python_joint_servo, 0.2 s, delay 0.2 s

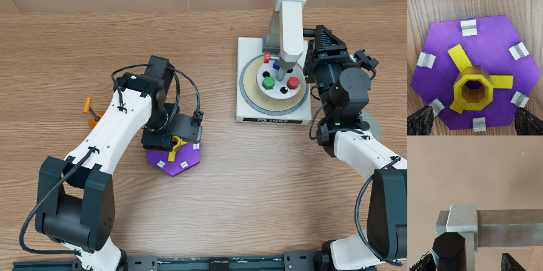R joints 2 97 45 50 -5 90, 490 -228 235, 100 10 -2, -2 0 -100, 46. L joints -18 105 78 -62 10 81, 311 119 88, -4 -17 -98, -99 17 1, 61. Camera 26 45 903, 33 -1 -94, -3 -100 1
right.servo_j([0.039, 1.685, 0.785, 0.878, -0.081, 1.576])
right.gripper.move(0.046)
left.servo_j([-0.311, 1.831, 1.363, -1.088, 0.168, 1.421])
left.gripper.move(0.061)

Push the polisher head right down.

right.servo_j([0.036, 1.701, 0.798, 0.875, -0.075, 1.575])
right.gripper.move(0.000)
left.servo_j([-0.312, 1.835, 1.376, -1.094, 0.168, 1.420])
left.gripper.move(0.062)
